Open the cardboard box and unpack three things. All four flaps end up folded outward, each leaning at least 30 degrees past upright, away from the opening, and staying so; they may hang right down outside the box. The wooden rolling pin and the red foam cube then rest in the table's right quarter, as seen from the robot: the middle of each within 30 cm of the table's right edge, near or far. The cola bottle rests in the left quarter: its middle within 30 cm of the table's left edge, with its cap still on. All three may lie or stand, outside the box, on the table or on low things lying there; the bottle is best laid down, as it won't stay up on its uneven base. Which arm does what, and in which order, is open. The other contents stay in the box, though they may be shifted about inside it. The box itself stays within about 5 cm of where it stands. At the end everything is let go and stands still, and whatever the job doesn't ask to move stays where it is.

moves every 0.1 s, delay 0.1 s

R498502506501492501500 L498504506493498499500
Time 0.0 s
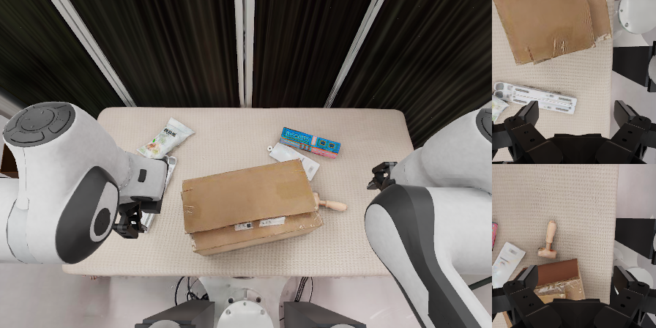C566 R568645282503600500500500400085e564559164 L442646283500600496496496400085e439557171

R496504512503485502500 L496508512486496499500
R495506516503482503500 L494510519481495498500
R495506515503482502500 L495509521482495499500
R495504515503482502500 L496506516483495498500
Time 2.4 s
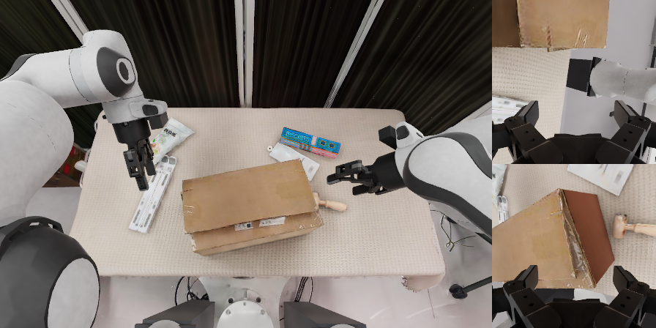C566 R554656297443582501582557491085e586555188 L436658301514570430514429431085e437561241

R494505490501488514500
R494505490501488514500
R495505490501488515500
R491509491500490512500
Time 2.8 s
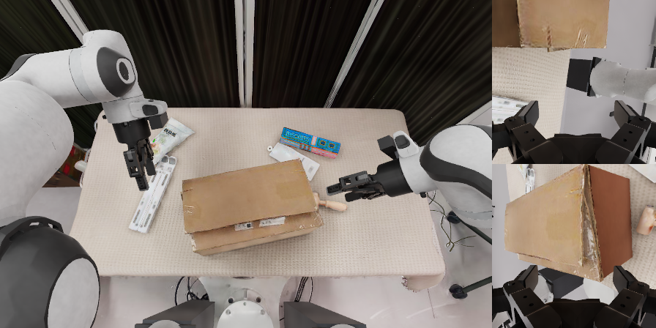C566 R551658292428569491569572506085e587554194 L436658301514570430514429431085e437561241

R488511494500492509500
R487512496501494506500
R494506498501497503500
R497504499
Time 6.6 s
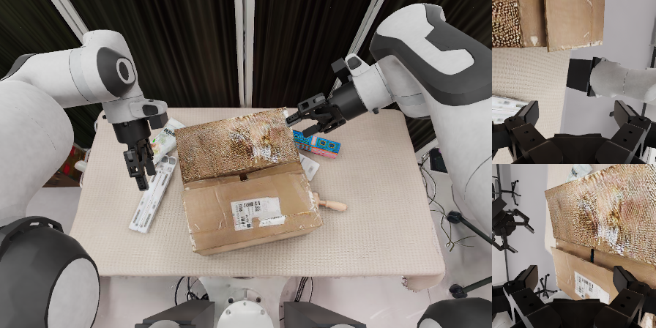C566 R530640331423562485561578512085e557558230 L437658302514570430514429431085e438561241

R531509499501499494500 L537504505
R528514493501499490500 L536505506
R525519486502500488500 L532504506
R524520483503500488500 L532504505
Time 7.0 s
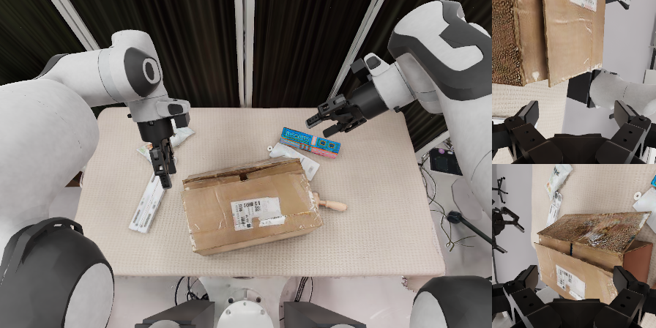C566 R542646330431571486570570513085e559558230 L452659303514570430514429431085e441562243

R523521482503500487500 L534504505
R523520483503500487500 L535504505
R524520484503500487500 L534504506
R524520483503501487500 L534505506
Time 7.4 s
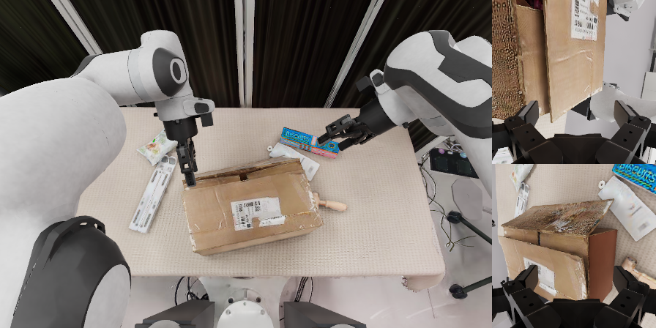C566 R552654323446583489582555516085e565554222 L467661305514570430513429431085e444564245

R522519484502501488500 L534505506
R520518485502500488500 L534504505
R511510492501500493500 L534503505
R502502498 L533503506
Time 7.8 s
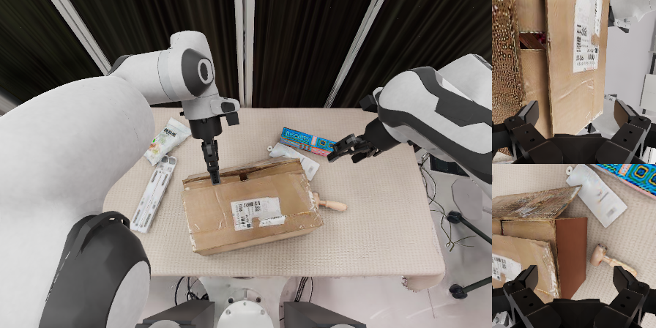C566 R560661317459591492589542517085e572553215 L481662307514570430514429431085e448566248

L520503504
L516503503
L516503501
L521504502
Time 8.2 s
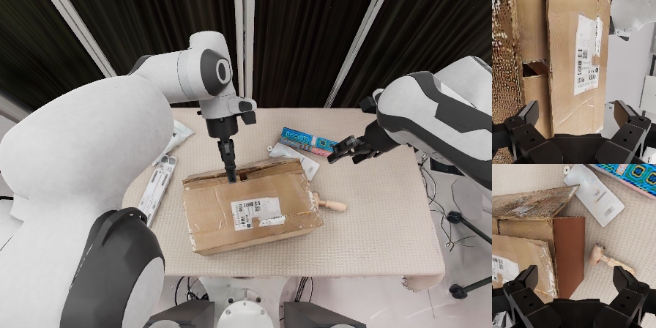C566 R560661317459591492589542517085e572553215 L490664308514570430514429431085e450568250

L515504501
L509503500
L506502499
L509504498
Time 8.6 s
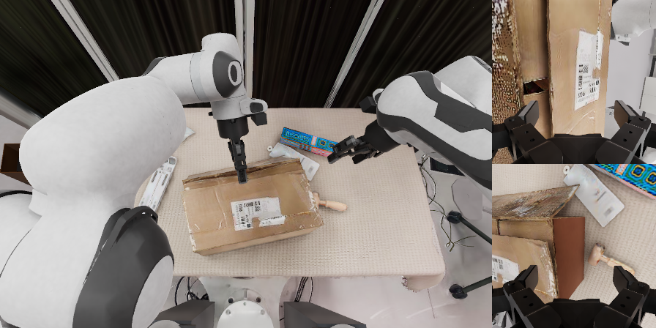C566 R560661317459591492589542517085e572553215 L495665308514570430514428431085e452569252

L508505498
L507504499
L506503499
L507503499
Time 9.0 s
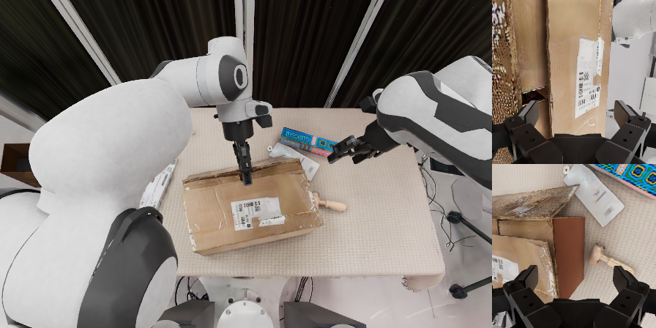C566 R560661318459591492589542517085e572553215 L498666307514570430514429431085e453569252

L505502499
L502501500
hold
hold
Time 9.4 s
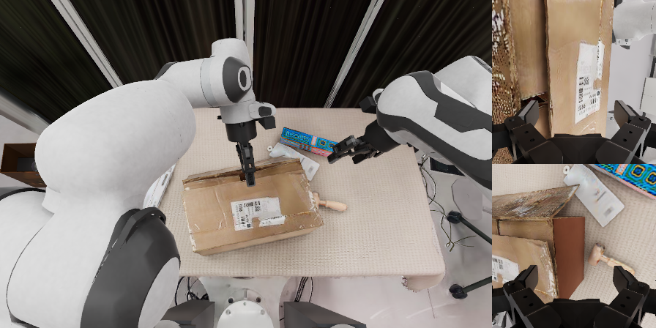C566 R560661318459591492589542517085e572553215 L499667307514570430514429431085e453569252

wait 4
L501506493
L502512487
L503515483
L504512485
L503501487
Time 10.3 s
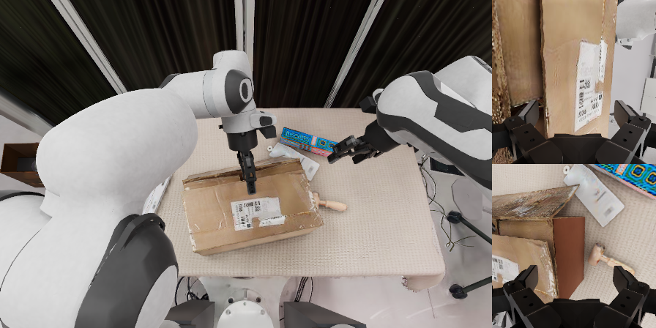C566 R560661318459591492589542517085e572553215 L500672301514570430514429431085e453568250

L503494487
L502480490
L501471492
L501466490
